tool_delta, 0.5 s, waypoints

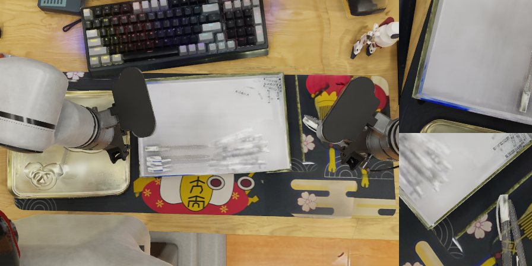R 254 653 36, 0 100 0, 57 0 82, 8. L -177 658 50, 3 100 -1, 27 -2 -96, 21. Camera 714, -4 99 10, 100 4 0

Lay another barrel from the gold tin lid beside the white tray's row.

R525488498500500493492 L442474497500496483501
